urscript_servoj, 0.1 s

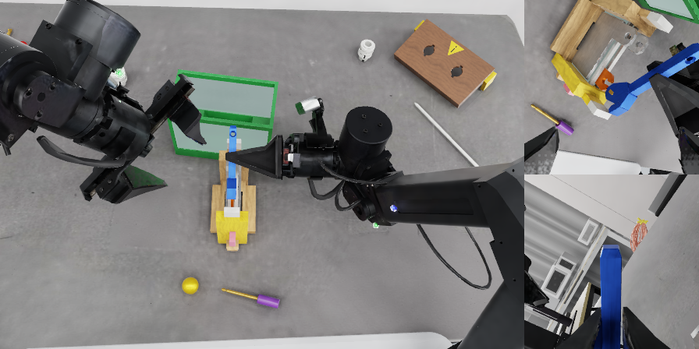R joints 25 104 43 60 -63 56, 306 1 170, 4 100 0, 49 -2 -87, 10. L joints -31 87 91 -69 20 -70, 264 69 236, 14 -49 -86, 52 -70 49, 70. Camera 1 4 704, 46 -7 -89, -4 -100 5
servoj([0.4385, 1.8160, 0.7508, 1.0541, -1.1021, 0.9859]) # right
rq_move(233) # right
servoj([-0.5387, 1.5221, 1.5900, -1.1957, 0.3482, -1.2258]) # left
rq_move(99) # left

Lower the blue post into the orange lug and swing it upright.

servoj([0.4366, 1.8175, 0.7575, 1.0247, -1.1037, 0.9554]) # right
rq_move(255) # right
rq_move(98) # left
